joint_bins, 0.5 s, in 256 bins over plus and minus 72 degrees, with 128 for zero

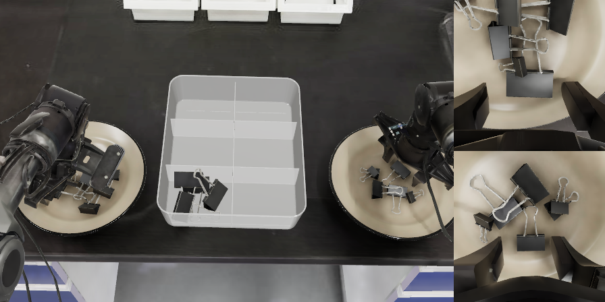R joints 3 133 -110 -2 67 53, 489 -290 43, 13 -7 -99, 76 65 6, 50. L joints -8 124 -97 18 68 93, 441 310 62, 5 30 -95, -95 30 4, 69. Camera 3 18 853, 53 1 -84, 2 -100 1

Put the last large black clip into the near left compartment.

128 128 128 128 128 128 147 128 129 129 128 126 128 199
